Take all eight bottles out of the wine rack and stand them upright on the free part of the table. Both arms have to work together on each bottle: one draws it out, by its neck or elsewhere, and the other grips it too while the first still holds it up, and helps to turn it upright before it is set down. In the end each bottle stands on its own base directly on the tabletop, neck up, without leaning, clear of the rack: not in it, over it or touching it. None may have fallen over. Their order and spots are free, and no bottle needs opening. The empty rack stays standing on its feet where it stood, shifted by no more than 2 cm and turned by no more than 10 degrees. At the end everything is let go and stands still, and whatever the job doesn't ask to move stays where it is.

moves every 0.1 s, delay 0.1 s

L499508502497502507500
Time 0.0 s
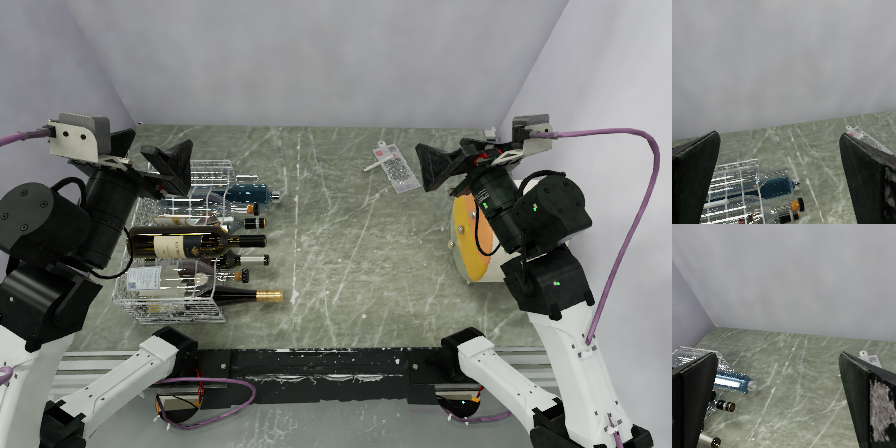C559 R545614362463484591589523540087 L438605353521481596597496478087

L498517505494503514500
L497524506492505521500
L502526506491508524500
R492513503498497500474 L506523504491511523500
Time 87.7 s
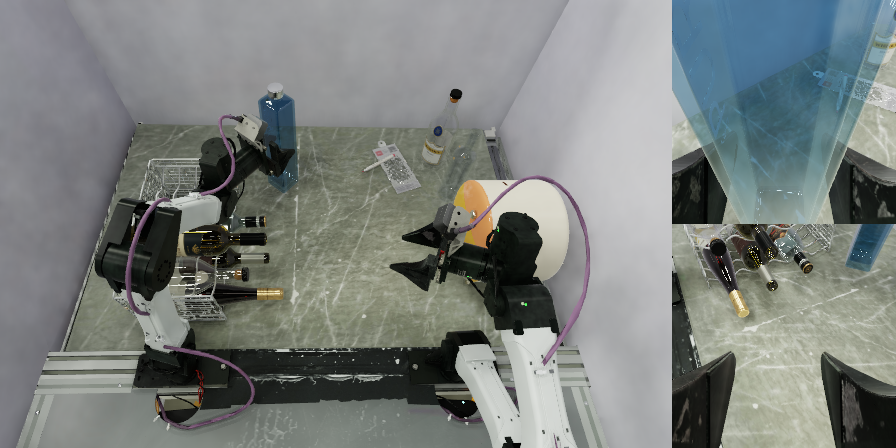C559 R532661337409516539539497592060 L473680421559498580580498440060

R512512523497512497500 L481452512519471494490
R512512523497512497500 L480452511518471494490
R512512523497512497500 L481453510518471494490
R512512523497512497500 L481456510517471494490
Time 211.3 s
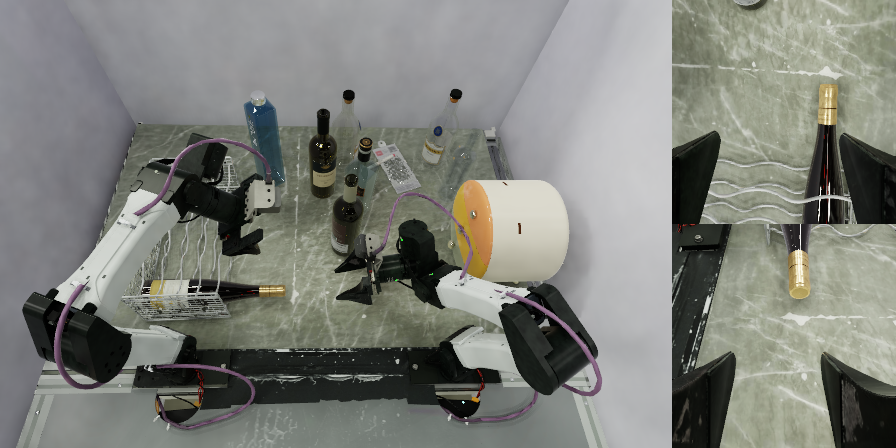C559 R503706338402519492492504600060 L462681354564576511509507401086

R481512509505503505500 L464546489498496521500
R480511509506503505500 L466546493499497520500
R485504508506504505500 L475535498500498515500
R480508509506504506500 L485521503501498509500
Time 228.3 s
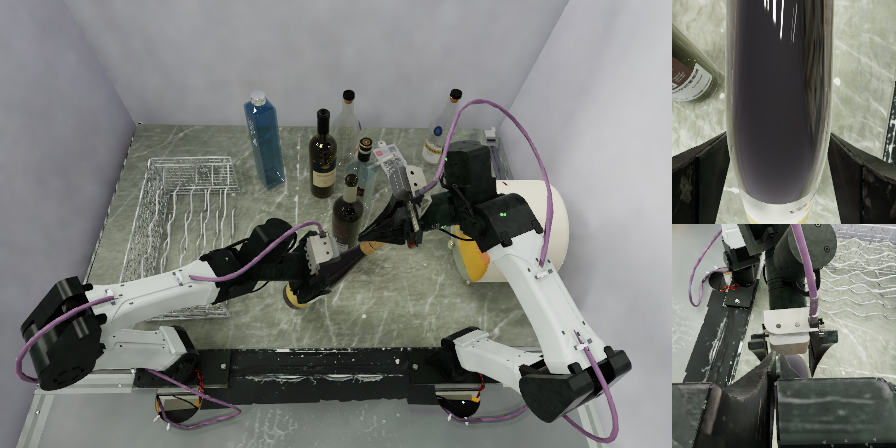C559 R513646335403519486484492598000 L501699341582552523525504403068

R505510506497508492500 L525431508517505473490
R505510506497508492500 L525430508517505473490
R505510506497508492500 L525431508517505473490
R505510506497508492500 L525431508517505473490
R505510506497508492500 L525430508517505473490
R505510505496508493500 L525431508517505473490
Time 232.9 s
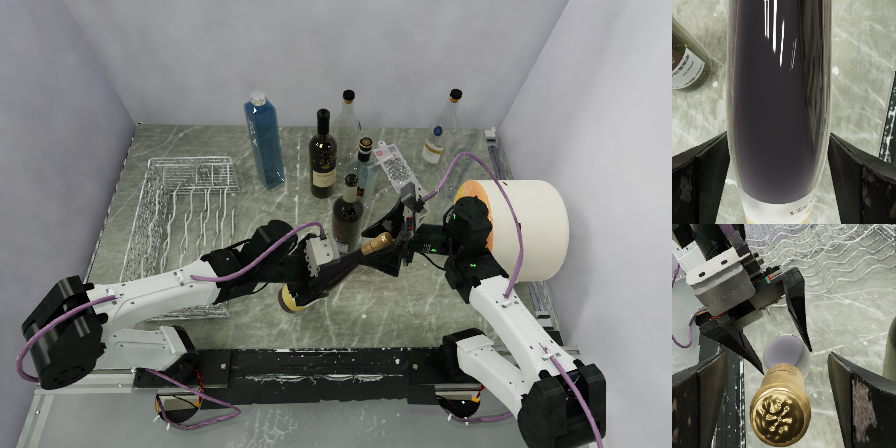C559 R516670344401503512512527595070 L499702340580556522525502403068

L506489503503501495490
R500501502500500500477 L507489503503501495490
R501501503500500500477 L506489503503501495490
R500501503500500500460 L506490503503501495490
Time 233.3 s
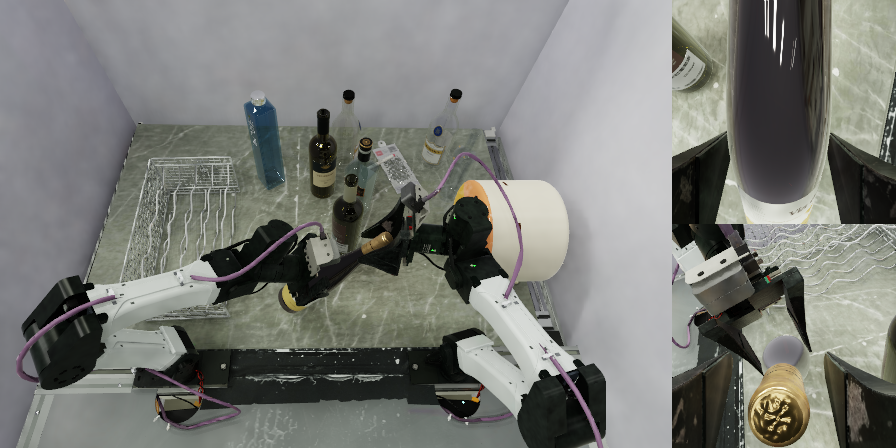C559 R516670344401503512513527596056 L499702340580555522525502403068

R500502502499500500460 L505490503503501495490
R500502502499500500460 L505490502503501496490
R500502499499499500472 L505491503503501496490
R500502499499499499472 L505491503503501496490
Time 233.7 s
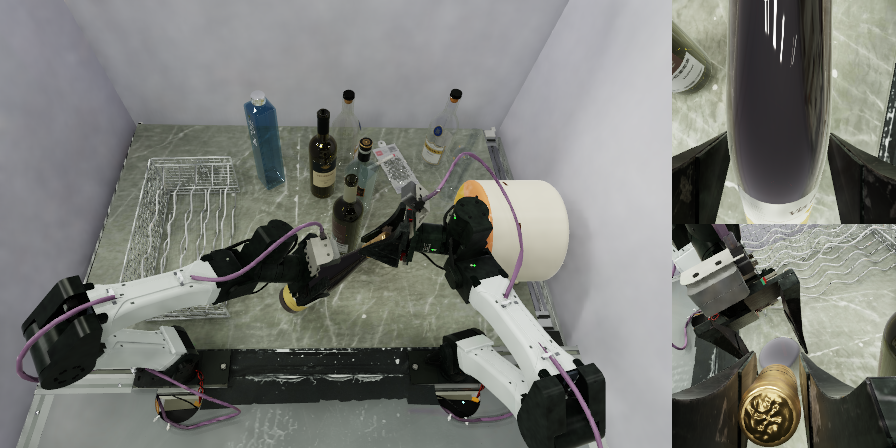C559 R516670345401503513514526596029 L500702339581555522525502403068

R500502499499499499472 L504491504503500496490
R500502499 L505491503503501496490
R500502499 L505491503503501496490
R500496500500499500490 L504488503503500496490
R501490501502500500490 L503486502502500497490
R501481501504500499490 L501488500501500498490
R500473501506500497490 L499490499500499499490
R498462499510500494490 L498493498500498498490
R496454498513499492490 L496499497500497498490
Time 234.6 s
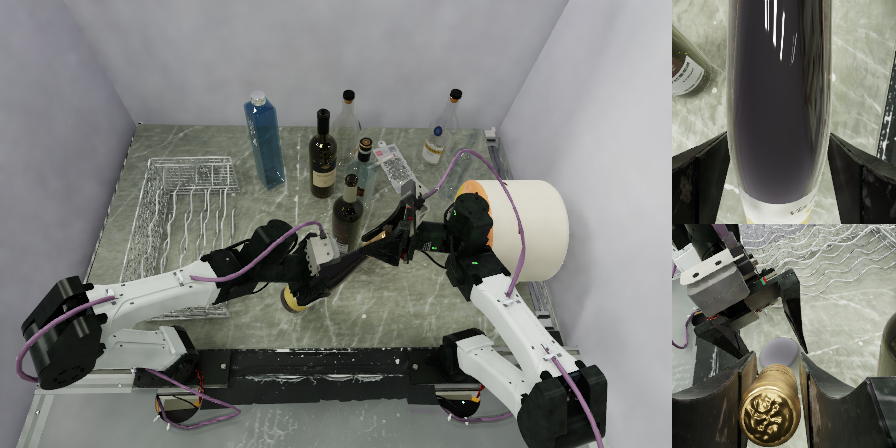C559 R516667345401506513514526596029 L501699339582552522525502403068

R495452496515500490490 L496507495500496498490
R493454495515499488490 L496519493498495498490
R491459493515499486490 L500526493498494496490
R490459492516499485490 L503529494498494495490
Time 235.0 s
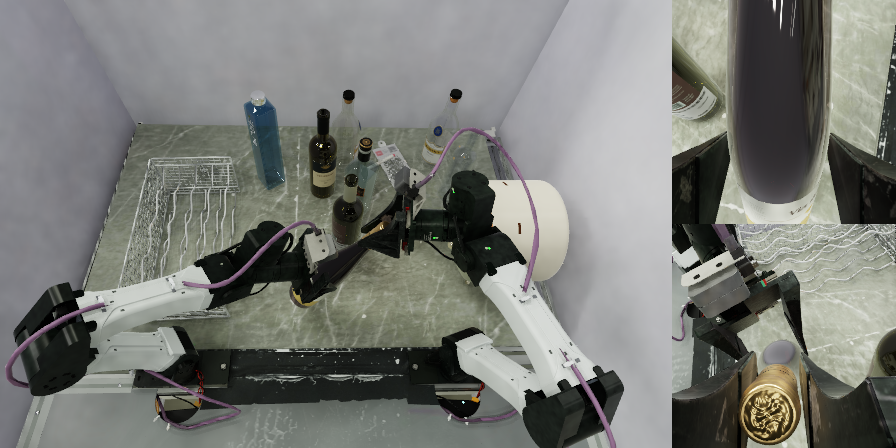C559 R514659343403519512516518597029 L504693339588538527528503404068

R489459492517499486490 L505529495499494494490
R489457492518499487490 L508529497500494493490
R489459493518499489490 L509531499501494493490
R488460494517499491490 L509531500500494494490
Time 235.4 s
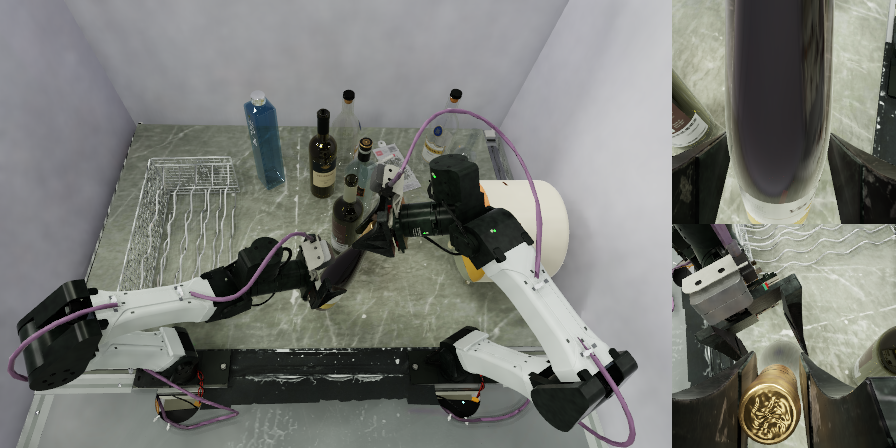C559 R511656340409540512517509598029 L509692338593520530530501405068

R490460497516498498490 L503532501499494499490
R490460498515498501490 L500531501499494501490
R489460498514498504490 L498532502499494503490
R487460498514498504490 L499532501499494502490
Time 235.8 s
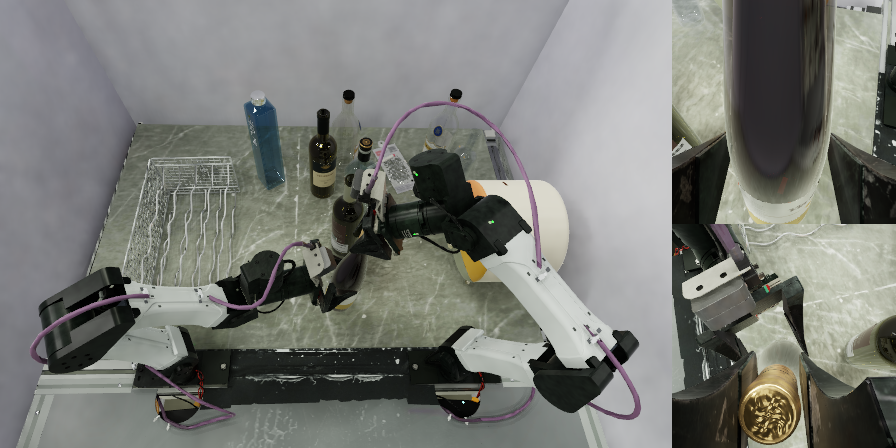C559 R510656337416552513517503599029 L514692337595508531531500405068

R488460500513498506490 L497533502498495505490
R488461501512498507490 L496534503498495505490
R487461501512498507490 L496534503498495506490
R487461502512497508490 L495534503498494507490
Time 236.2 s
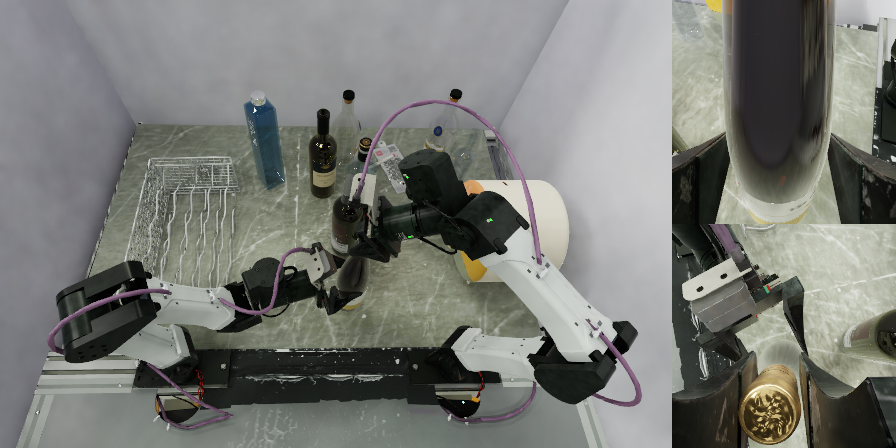C559 R510656336420558514516500599029 L516691336595501532532500405068

R487462502511497509490 L495534503497494507490
R487462502511497511490 L494535503497495508490
R487462503511498512490 L492536504497495509490
R487461503511498513490 L491535504497495510490
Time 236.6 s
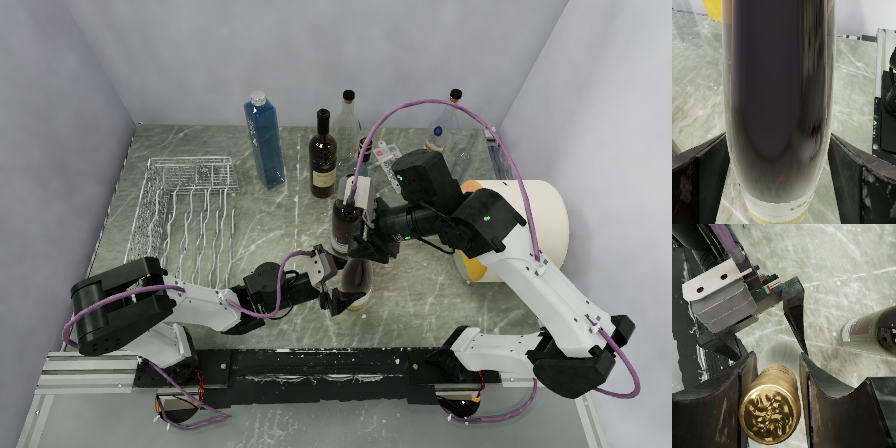C559 R510657336422561514516498599029 L518692336595497532532500405068

R487460503510498513490 L490535504497495511490
R487460504510498514490 L490534504497495511490
R487460504510498514490 L490534504497495511490
R487460504510498514490 L490534504496495511490
R487460504510498514490 L490535504496495511490
R487460504510498514490 L490535504496495511490
R487460504510498514490 L490535504496495512490
R487461504510498513490 L490535504496495512490
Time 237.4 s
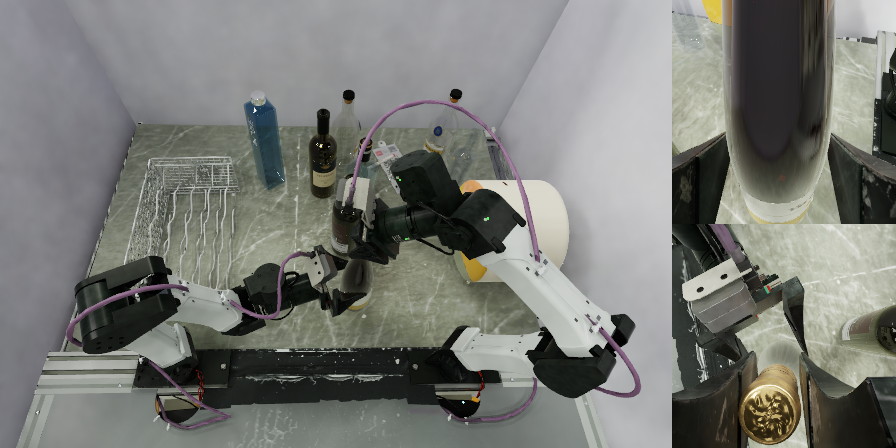C559 R510656335422561514516497599029 L518691336595496532532500405068

R487463505510498513490 L490536504496495512490
R487467505509498512490 L490540504495495514490
R488471506508498512490 L489544504494495515490
R488473506508498511490 L489546504494495516490
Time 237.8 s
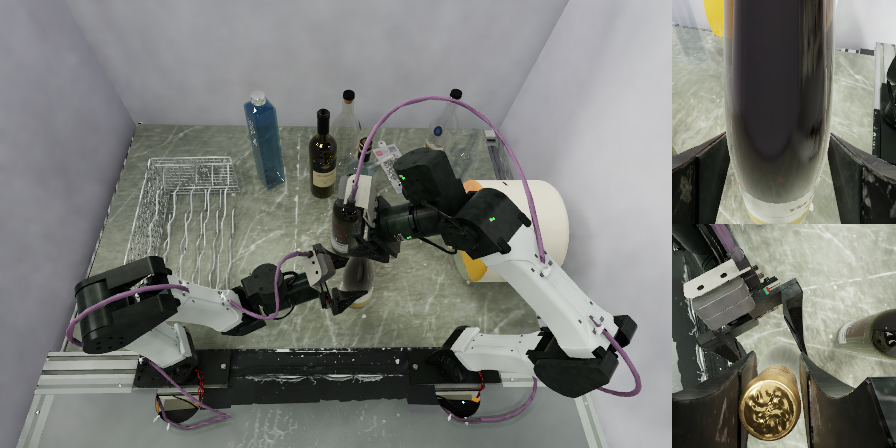C559 R509654335421560515515496599029 L518689336594492532533500405068

R488473506508498511490 L489546504494496516490
R488473506508498511490 L489546504494496516490
R488473506508498511490 L489546504494496516490
R488473506508498511490 L490546503494496516490
R488474506508498511490 L490547502494496516490
R488476506507498511490 L490548502494496517490
R489477506507498510490 L490549502493496517490
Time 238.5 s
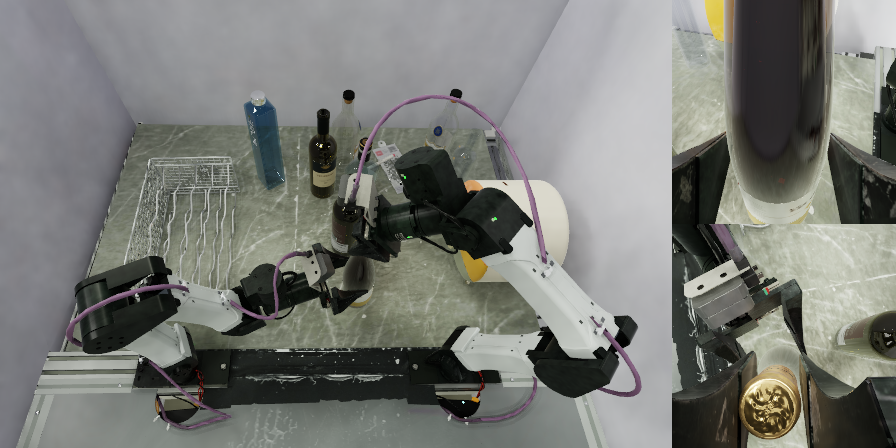C559 R509652335421559515515495599029 L518687336594491533533501406068

R489478506507498510490 L489550503493496518490
R489478506507498510490 L489550503493496518490
R489479506507498510490 L489551503493496518490
R489479506507498510490 L490551503493496518490
R489479506507498510490 L490551502493496518490
R489479506507498510490 L490551502493496518490
R489479506507498510490 L489551503493496518490
R489479506507498509490 L489551503493496518490
R489480505506498509490 L489551503493496518490
R490481505506498509490 L490552502493496518490
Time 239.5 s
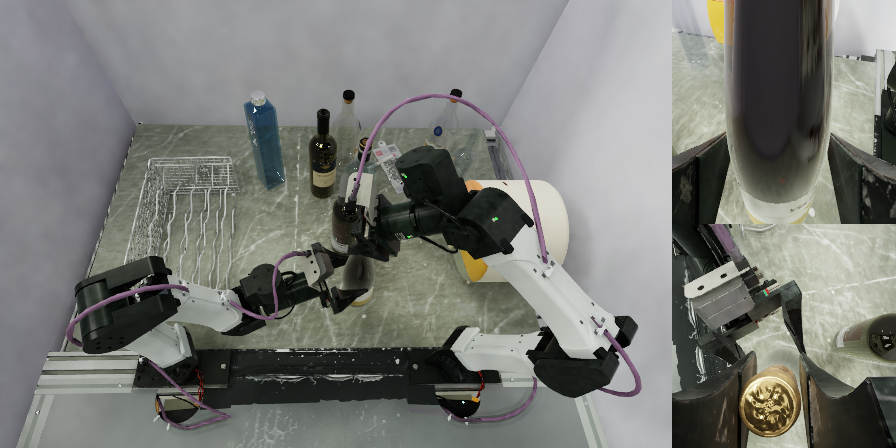C559 R509652335420558515515495599029 L518687337594489533534501406068

R491482505506499508490 L490553502493497519490
R491483505506499507490 L490554501492497519490
R492484505505499507490 L491554501492497520490
R492484505505499507490 L491554500492498520490
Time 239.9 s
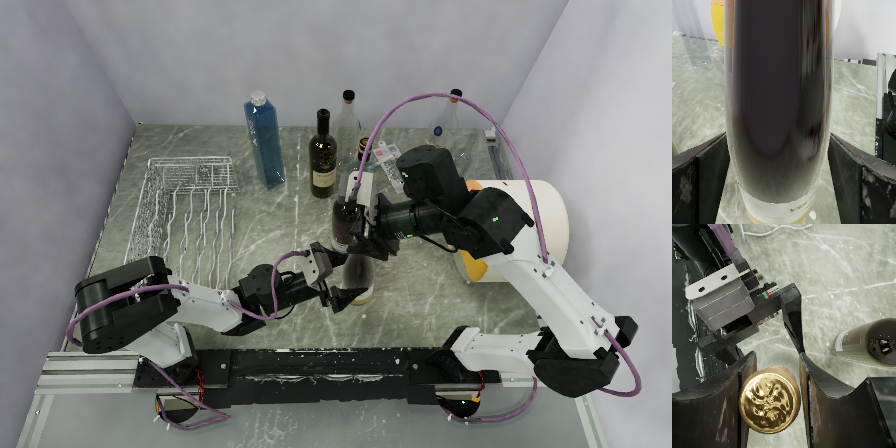C559 R508651335419557515514495599029 L518686337593488534534501406068

R492484505505499507490 L491554501492497520490
R492484505505499507490 L491555501492497520490
R492484505505499507490 L491555500492498520490
R492484505505499507490 L491554501492497520490
R492484504505499507490 L491554501492497520490
R500500500500500500490 L500500500500500500490
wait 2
L500504501
R500504501 L500506501
R501504501 L500507501
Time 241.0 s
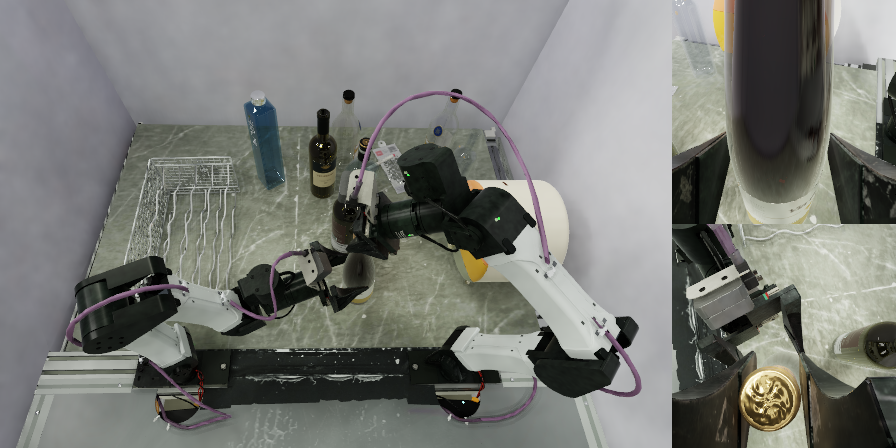C559 R508650335418556515514494599029 L518685337593487534534501406068

R501504500 L500507501
R502509501499500501490 L499512500498500505490
R504513501498500503490 L499517500498500506490
R506521502497500505490 L498525500497499509490
R507529502496500505490 L498534499496500511490
R506537502496500503490 L497541499496500512490
R504541502496500501490 L497545499495500511490
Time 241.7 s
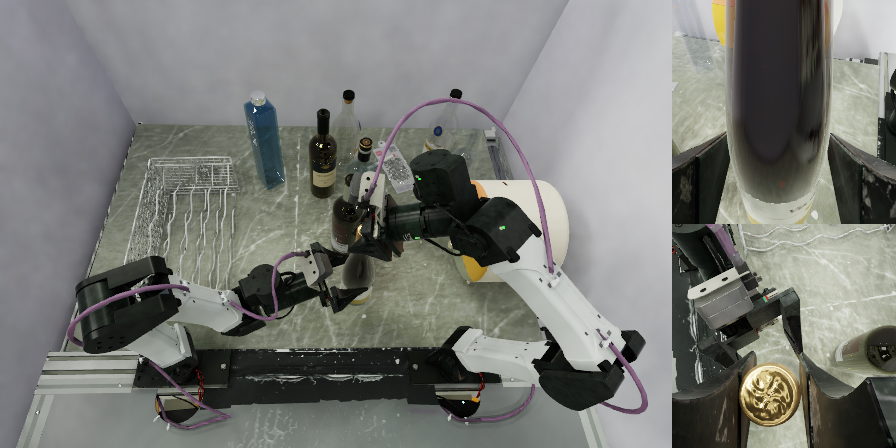C559 R510652336414548515514496599029 L517688337594490534534502406068

R503541501495500499490 L496545499496499510490
R502540501495500497490 L496543499496499509490
R504539499494501494490 L495543499495499510490
R506540497492501492490 L494545497494500512490
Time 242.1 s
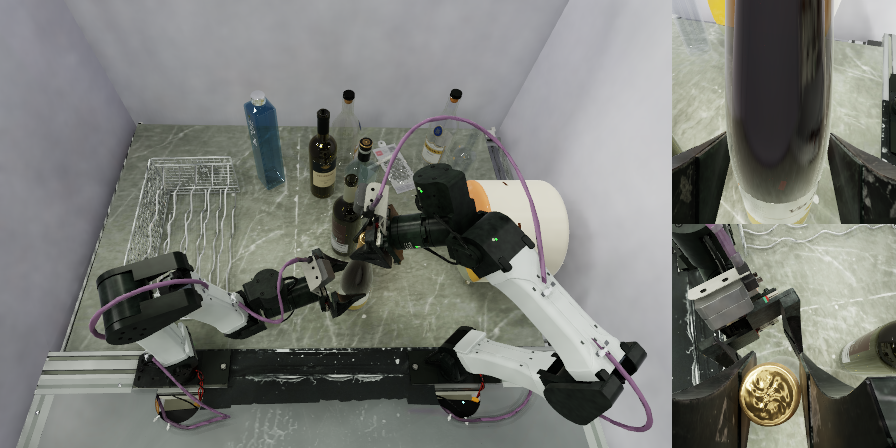C559 R510659336413547514514497599029 L517696337594493534534501406068

R506535497493501492490 L494540497495500512490
R509536496491502491490 L492543497494500514490
R511537494490502489490 L491545497494500516490
R512539493489502488490 L491548496493500517490
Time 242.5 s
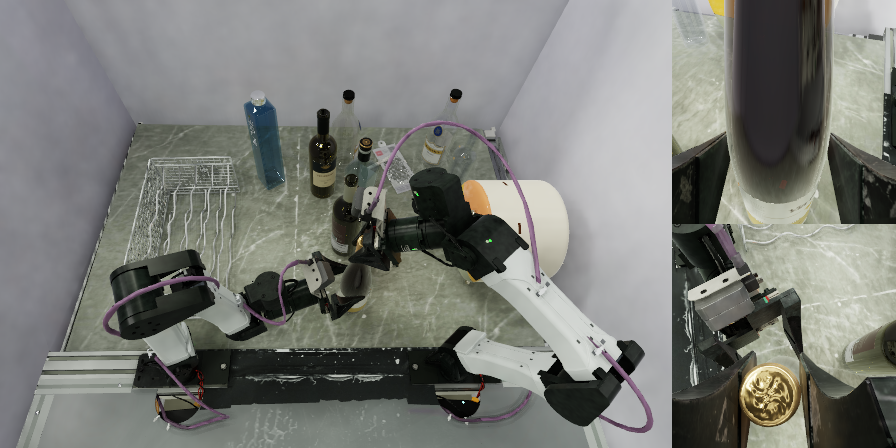C559 R510662336413548514514498599029 L517698337594494534534500406068

R513539493489503488490 L490548496493500517490
R514540492489503487490 L490551495493500518490
R515541491488503487490 L489552496492500519490
R515541491488503486490 L488553495492500520490
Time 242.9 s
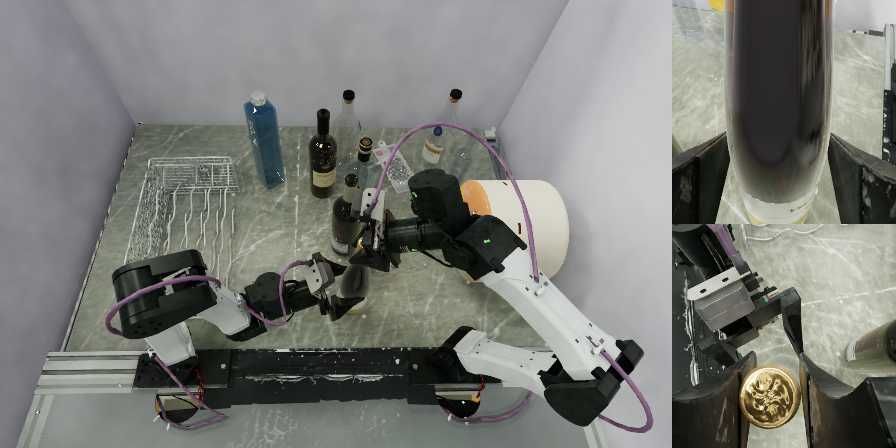C559 R510663336413548513514499599029 L517699336594495534534500406068

R516543491487503485490 L487556495492500521490
R517544490487503485490 L487559494491500522490
R517544490487503485490 L487559494491500522490
R517544490487503485490 L487559495491500522490
R517544490487503485490 L486559495491499522490
R517544490487503485490 L486558495491500522490
R517544490487503485490 L487559495491500522490
R517543490487503485490 L486559495491500522490
R516543490486503484490 L487559494491500522490
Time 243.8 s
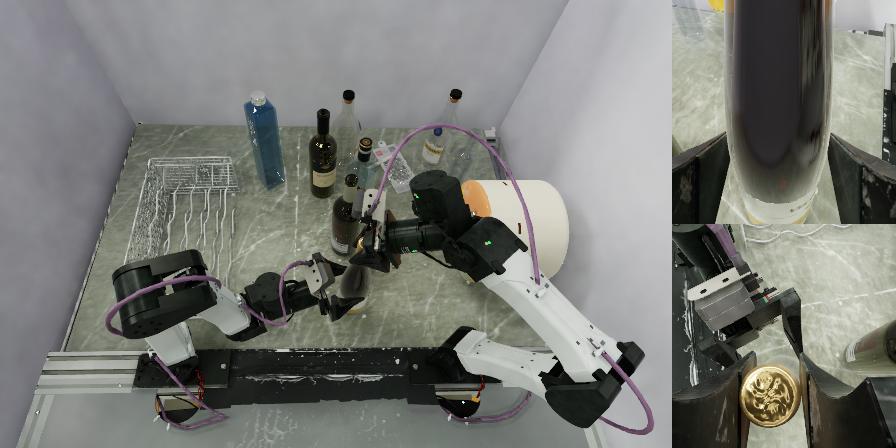C559 R510663336413547514515498599029 L517699336594495534534500406068

R516543490486503484490 L487559494491500522490
R516543490486503484490 L487558494491500522490
R517543490486503484490 L487558495491500522490
R516543490486503484490 L486559495491499522490
R516543490486503484490 L487558495491499522490
R516543490486503484490 L487559495491500522490
R516543490486503484490 L486559495491500522490
R500500500500500500490 L500500500500500500490
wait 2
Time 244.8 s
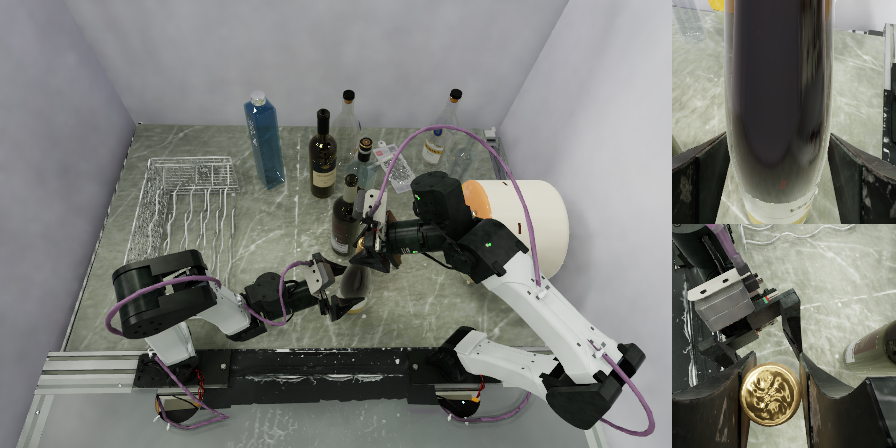C559 R510663336413546514515498599029 L517699336594495534534500406068

L499503501
L499503501500500501520
L499502501500500501520
L500502500500500501519
L500508499499500503500
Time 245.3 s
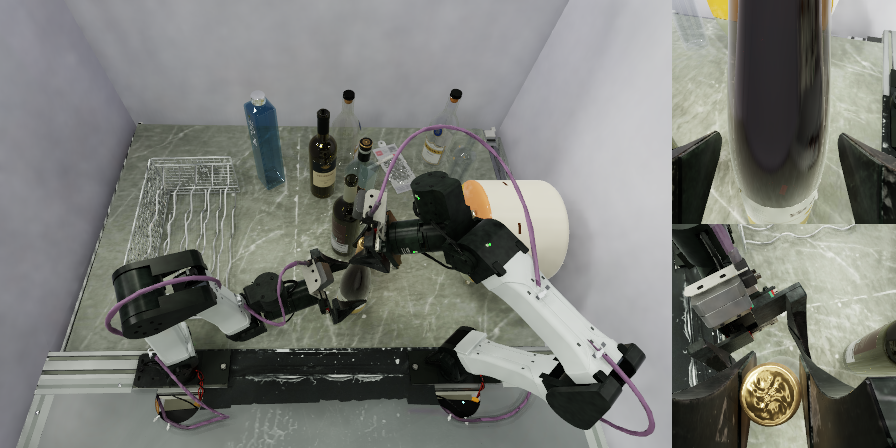C559 R510663336413546514515498599029 L517696336594491534534501406086

L500512499498500505500
L499514500498500506500
L499516501497500506500
R500502500499500499532 L499516501497500506500
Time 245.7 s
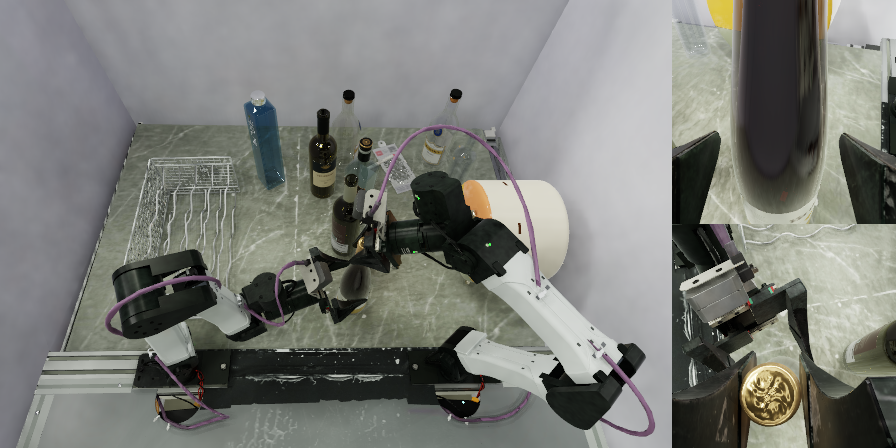C559 R510663336413546514515498599029 L517695336594490534534501406086

R500502500499500499532 L499516500497500506500
R500502500499500499530 L499517499497500507500
R502505498 L499517499497500507500
R503506497497500497500 L499518499497500507500
